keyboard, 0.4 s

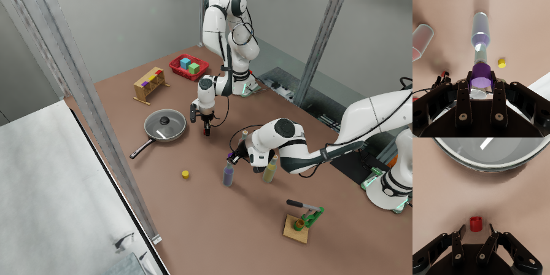R 9 1076 970, 3 100 1, -1 -1 100, 66. L 113 872 631, -41 86 30, -60 0 -80, 34. Camera 1100, 0 76 65, 100 0 0

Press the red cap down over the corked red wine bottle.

R> x1 L> x34
